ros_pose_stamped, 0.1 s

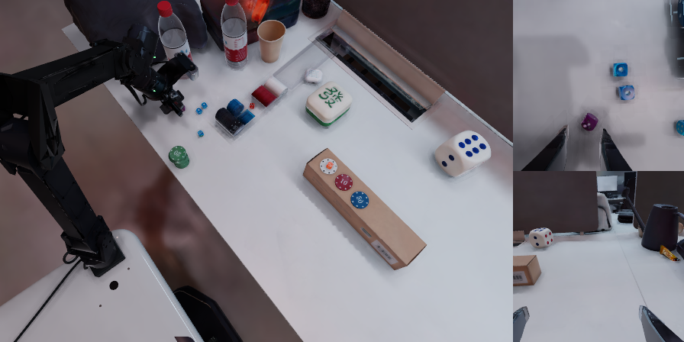R 247 -299 152, 100 3 -5, 3 -100 -3, 88. L 337 522 38, 37 -1 -93, -1 -100 0, 28. Camera 198 6 747, 24 31 -92, 79 -61 0
right_pose: {position: {x: 0.2467, y: -0.2986, z: 0.1522}, orientation: {x: -0.725, y: 0.002, z: -0.688, w: 0.021}}
right_gripper: {position: 0.0882}
left_pose: {position: {x: 0.3369, y: 0.5220, z: 0.0379}, orientation: {x: 0.982, y: -0.005, z: 0.190, w: 0.002}}
left_gripper: {position: 0.0282}

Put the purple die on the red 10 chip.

right_pose: {position: {x: 0.2467, y: -0.2986, z: 0.1524}, orientation: {x: -0.725, y: 0.002, z: -0.688, w: 0.021}}
left_pose: {position: {x: 0.3370, y: 0.5209, z: 0.0358}, orientation: {x: 0.981, y: -0.045, z: 0.190, w: 0.009}}
left_gripper: {position: 0.0286}
